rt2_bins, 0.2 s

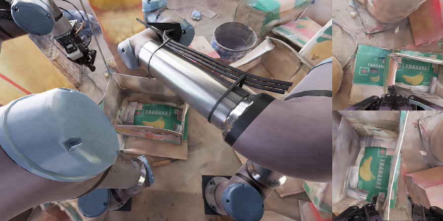R 543 59 408, -4 1 -100, 100 5 -4, 55. L 511 359 468, -8 -14 -99, 3 -99 14, 0. Camera 82 0 945, 42 3 -91, 3 -100 -1

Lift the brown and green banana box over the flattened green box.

0 129 132 127 128 129 124 95 129 129 129 125 130 125 255
